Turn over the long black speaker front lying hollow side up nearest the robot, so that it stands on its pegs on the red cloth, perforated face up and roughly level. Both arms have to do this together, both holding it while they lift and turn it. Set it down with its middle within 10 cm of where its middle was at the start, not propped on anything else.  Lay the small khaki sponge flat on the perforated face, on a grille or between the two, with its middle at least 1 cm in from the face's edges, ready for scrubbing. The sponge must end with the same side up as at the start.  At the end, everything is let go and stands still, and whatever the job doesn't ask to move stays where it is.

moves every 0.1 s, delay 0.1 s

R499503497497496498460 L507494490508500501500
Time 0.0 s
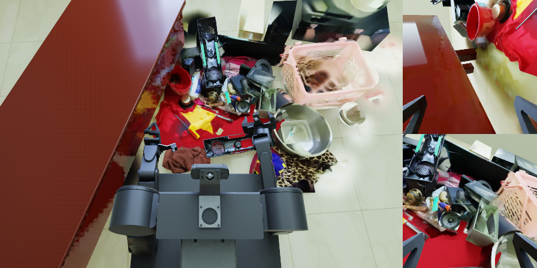C570 R570771373502537593594468511099e590765254 L452774353500539592499592461100e441765233

R497504496494492495460 L515489481516500501500
R500504494494491494460 L523498467514501500500
R498501495495490494460 L527503464513501498500
R495501494494490494474 L525497468514502497500
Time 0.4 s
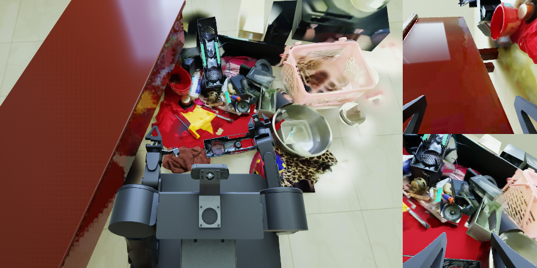C570 R570774371495546589590463524034e596763255 L457764346499510599498599490100e444762223

R496501495494490494489 L524497469513503495500
R496500495494490495500 L524496469512506493500
R496500496494490494500 L525497470511507490500e499488479
R496498498495489494500 L523496474507509487500
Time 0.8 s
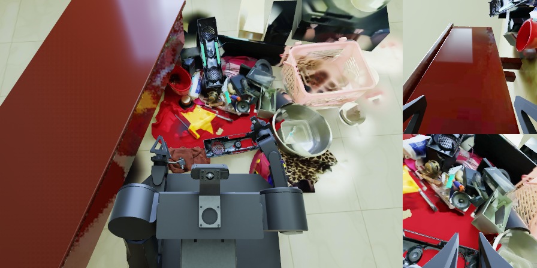C570 R569778367489556582584461538022e602760255 L463758337504489599505599511100e446758214

R496498498495489494500 L523499477504512487500
R497500497495490494500 L517497482502512488500
R496502496495490495500 L516500486499513487500
R497504496494490494500 L515499489497514487500
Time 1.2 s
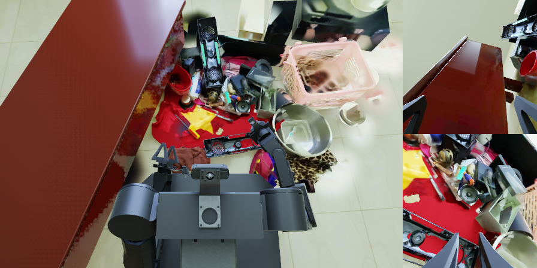C570 R568779365481565574573459554022e610756259 L471755330516479597530594515100e442755211

R499505497493490494500 L514499491496514488500
R499504498494490494500 L513498494495514488500
R500507497493491494500 L513500497494514488500
R500510496492491494500 L513501500493514490500
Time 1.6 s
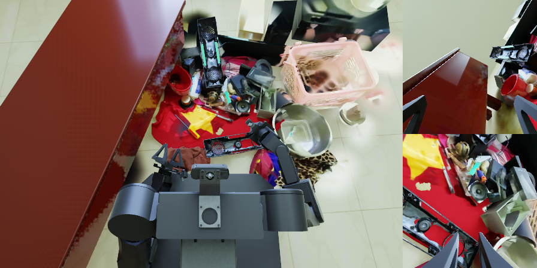C570 R566781362477573565561459568022e615752263 L476756328530483594550587500100e435754212

R500510497493491493500 L513501503492514490500
R501510497493491493500 L513499507493513490500
R501510496493491494500 L513499510493513491500
R502511496493491494500 L513503511492513492500
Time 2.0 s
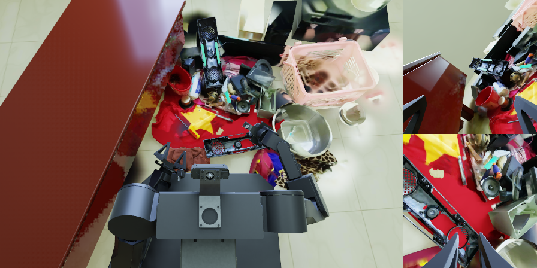C570 R565785359476580554548461579022e618749268 L480759330544491589561576478100e427754217

R502511496492492494500 L513505511492513493500
R502511496492492494500 L513508513490513493500
R501511497493491494500 L514513514488513494500
R502512496492491493500 L513518516488512497500
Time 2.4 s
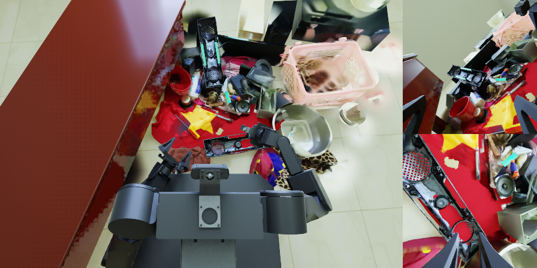C570 R565789356476587543534466588022e620746273 L486761334559498581564563455100e421756227

R502513496492491493500 L514520517487512498500
R502513497493491494500 L516523518486512498500
R503514496492492494500 L515525519486511499500
R503515496492492493500 L516528520485511501500
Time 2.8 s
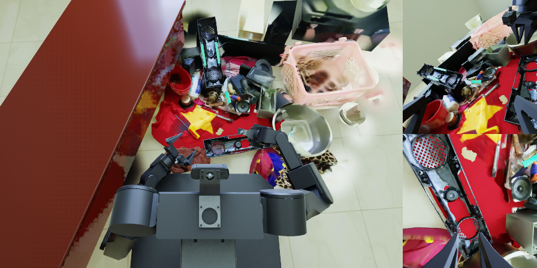C570 R564794353479593531519473594022e620744279 L493769339572510569557548433100e418759241

R502515497492491493500 L517530520485511502500
R501516496492492494500 L517530522486510503500
R500517497493492495500 L518531522486509504500
R498512498495495497500 L513522515490506503500
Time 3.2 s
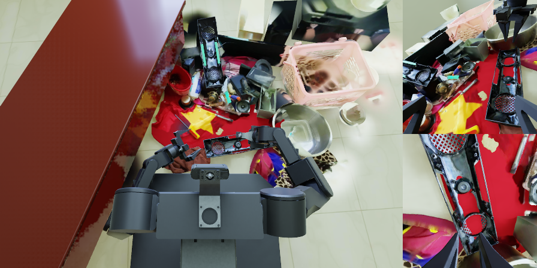C570 R566800351485597519505482598022e619743285 L499780346580527553543535417100e419761257

R497513499495495496500 L516521514490505503500
R496515498494493496500 L522525513487507503500
R497514499495495497500 L521520515491506502500
R498516499496495496500 L519519518492505503500
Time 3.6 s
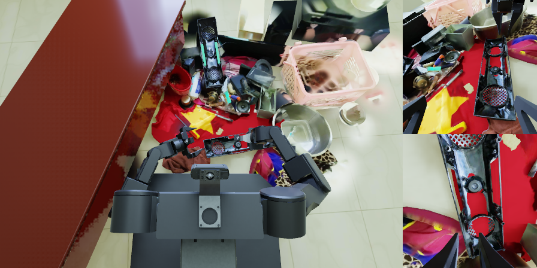C570 R565805349488599511497488599022e618743289 L505787351583537542535525410100e422762269

R499521497495493495500 L520527514488507506500
R496518498495494496500 L521523513489506504500
R496521499495495496500 L522519516491505504500
R498523500496495497500 L520523512491505506500
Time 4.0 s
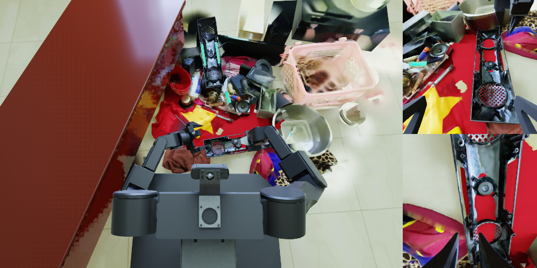C570 R565812347493600505488494599022e615744292 L510796356582549530526515404100e428762282

R498524499495496497500 L521524512491505506500
R499514499497497497500 L515513508494504503500
R498511502 L512511507495503503500
R498511503 L511512505495502504500e515499515
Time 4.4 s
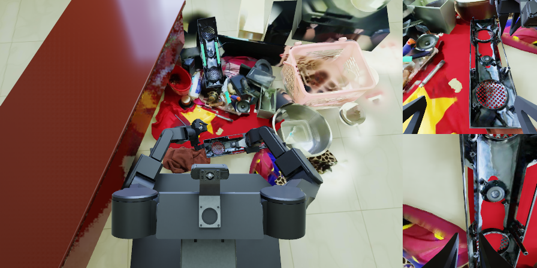C570 R564819346496600501484498599022e612744295 L514802359580557521520508402100e433760291

R498512502499499499500 L515511506496503503500
R498510501e496497510 L515507506497503501500
R499507503e497497510 L509506507497502502500
R501506503 L507507505498501503500
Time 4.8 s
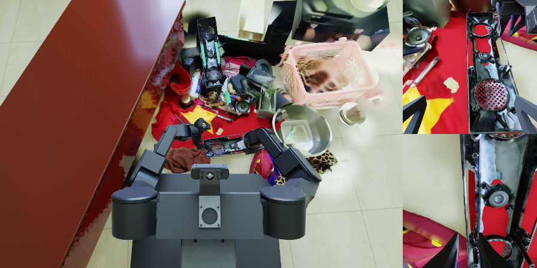C570 R563823346496600501483499599022e611744297 L517806361578560515517503402100e437760296

R502506503499500499500 L510506503498502502500
R502507502 L511506502498502502500
R500506503 L510505504498502502500
R498504503 L508503503
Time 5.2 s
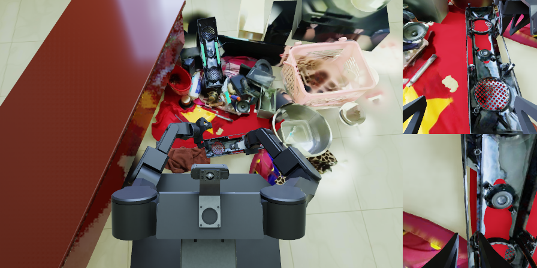C570 R564825346496600500483499599022e611744298 L518808362577562513516501401100e438759298

R498502503 L506501502
R498500504 L505500501
R499499504 L505500501
R498499504 L506500501
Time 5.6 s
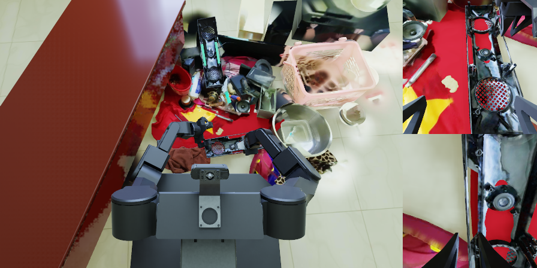C570 R564826346496600500483500599022e610744298 L519809362577563512515500401100e439758300

R499500503 L505499501
L505498501
L503499501
hold
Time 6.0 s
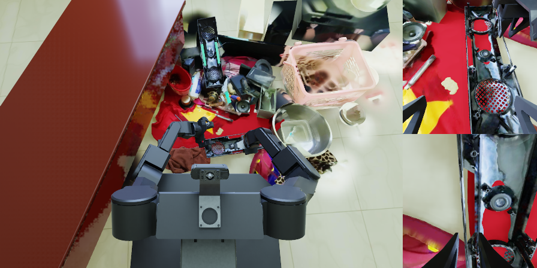C570 R564826346496600500483500599022e610744299 L520808362577563511515500401100e440758300

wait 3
R497503497499498502500
R494506494499497504500
R497505494499498502500
R500506496
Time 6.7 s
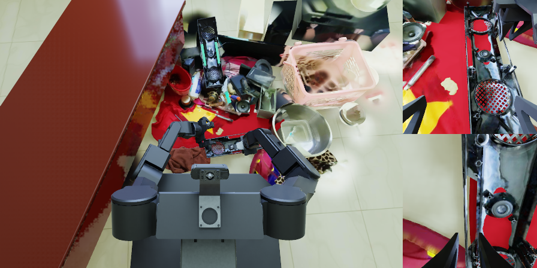C570 R562827346493600499480500598022e609744299 L520809362577563511514500401100e440758300

R501508498
R501509498
R500506498
R499506500
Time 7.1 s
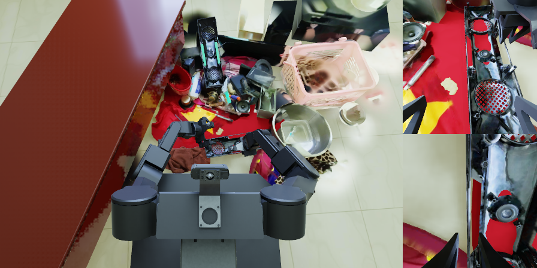C570 R562830345493600498480500598022e609744300 L520809362577563511514500401100e440758300

R500507500
R499507499
R500504499
hold
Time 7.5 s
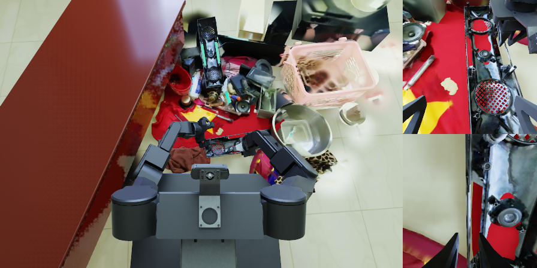C570 R562832345493600499480500598022e608745300 L520809362577563511514500401100e440758300

hold
hold
R500500500500500500478
R500500500500500500478
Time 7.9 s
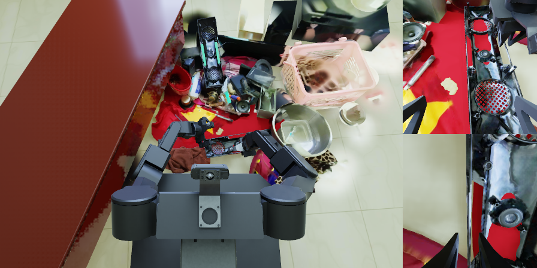C570 R562832345493600498480500598010e608745300 L520809362577563511514500401100e440758300

R500500500500500500490
hold
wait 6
R496500508500501501497
R493500514500501503497
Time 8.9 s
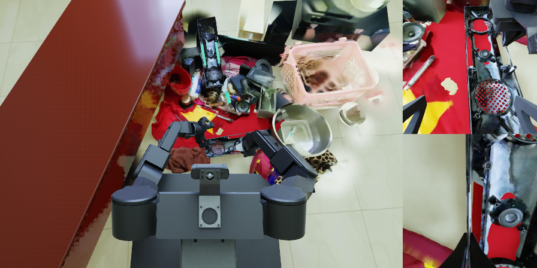C570 R562832345493600498480500598003e607745301 L520809362577563511514500401100e440758300

R491500517500502503497
R494500513
R496500509499502501497
R498500508
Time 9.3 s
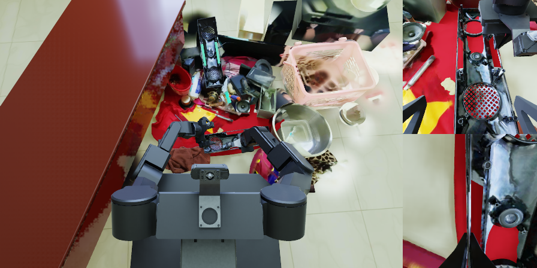C570 R559832351490599498482500598003e604744305 L520809362577563511514500401100e440758300

R498500505
R498496506499502507497
R497492507498504514497
R504493507499503508497
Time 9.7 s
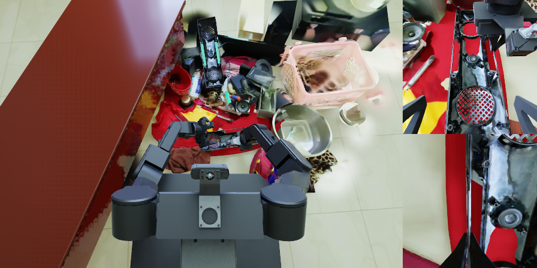C570 R554831353477597497484499599003e603743307 L520809362577563511514500401100e440758300

R512498503
R509500499
R505500499
R505500499
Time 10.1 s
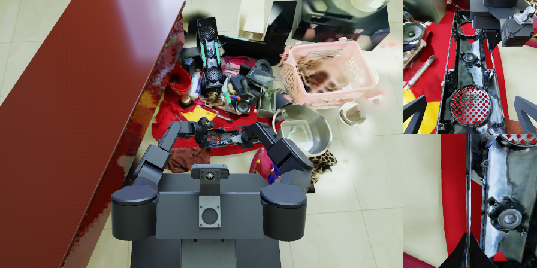C570 R556830354477597497485499599003e604742307 L520809362577563511514500401100e440758300

R505500499
R503500499
hold
R498500499
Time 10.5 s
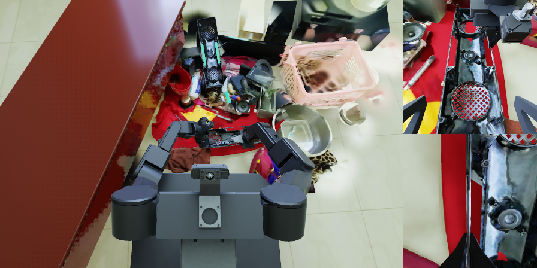C570 R557830354477597497486500599003e605742307 L520809362577563511514500401100e440758301

R498500499
L497507499500500499500
L495513499500500497500
L493515498
L491513499
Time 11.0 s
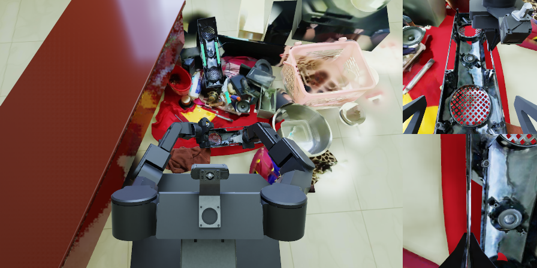C570 R557830354477597497486500599003e605742307 L521811362579560511514500401100e440758301

L492513500
L492515501
L492515500
L492513500
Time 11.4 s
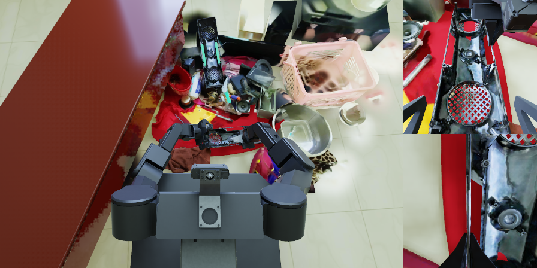C570 R557830354477597497486500599003e605742307 L520815362579560511514500401100e441757303

L493511500
L493510501
L493510501
L493511501
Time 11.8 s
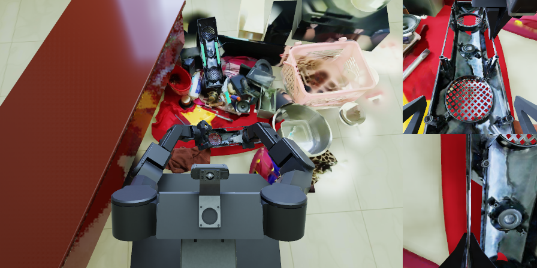C570 R557830354477597497486500599003e605742307 L519818362579560511514500401100e441756304

L494509500
L496506499
L497503500
L497502500
